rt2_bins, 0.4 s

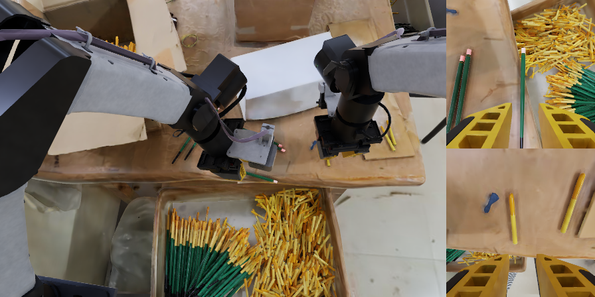R 337 -138 46, -10 -3 -99, 22 -97 1, 24. L 288 41 50, -9 -46 -88, -99 17 1, 24. Camera 58 5 651, 39 12 -91, 14 -99 -7

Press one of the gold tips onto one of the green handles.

0 128 128 127 129 129 128 193 128 128 128 127 128 128 191
